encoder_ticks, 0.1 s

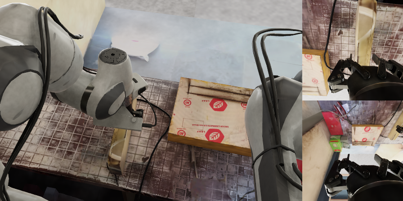R joints -5 -64 -6 -160 -2 127 -8, 351 -296 419, 51 0 -86, 1 100 1, 87. L joints -6 6 -11 -153 2 159 -23, 398 122 63, -1 1 -100, -5 100 1, 75. Camera -96 -72 953, 57 11 -82, 19 -98 0
1993,1322,1975,226,2022,3496,1952,87,1984,2113,1920,308,2070,3853,1791,75

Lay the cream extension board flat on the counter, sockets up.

1993,1322,1975,226,2022,3496,1952,87,1987,2120,1921,307,2063,3866,1798,33
